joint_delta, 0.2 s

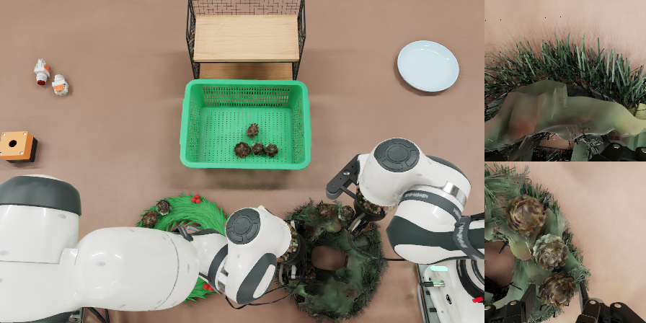R joints 64 -21 -4 -171 3 143 15, 115 -278 99, -11 -11 -99, 69 -72 0, 54. L joints -100 36 8 -117 -64 176 -119, 47 -144 37, -2 -44 -90, 100 -4 0, 89. Camera -83 5 1051, 36 1 -93, -1 -100 -2

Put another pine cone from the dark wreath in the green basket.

R497498501492492509499458 L492512512497512489486499
